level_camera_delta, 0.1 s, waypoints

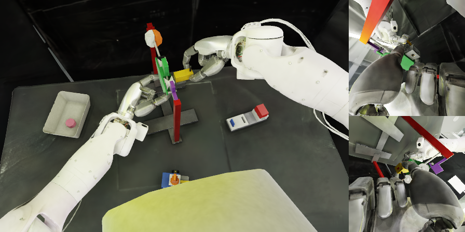R 46 553 391, -46 86 -21, 25 -10 -96, 21, tips -48 -81 197, -45 -110 197, -27 -77 97, -7 -79 92, 11 -86 82. L -22 593 367, 96 0 28, -28 8 96, 30, tips -49 74 196, -49 114 195, -27 78 98, -6 80 93, 13 86 84. Camera 800, 0 91 42, 100 0 0

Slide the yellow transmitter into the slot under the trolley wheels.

R500500500500500500479r500500500 L500500499500500500470t500500500i500500500r500500500
